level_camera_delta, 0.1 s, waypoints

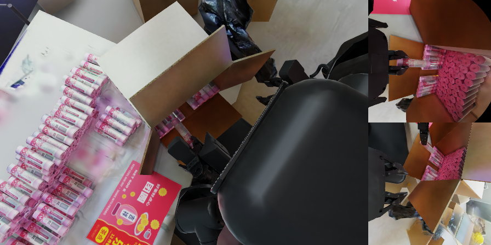R 251 794 251, -55 77 32, 50 -1 87, 49. L 25 884 99, -22 80 56, 70 -28 66, 23. Camera 946, 0 98 19, 100 0 0

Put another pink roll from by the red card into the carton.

R501500500500501501501 L524505578493505510485
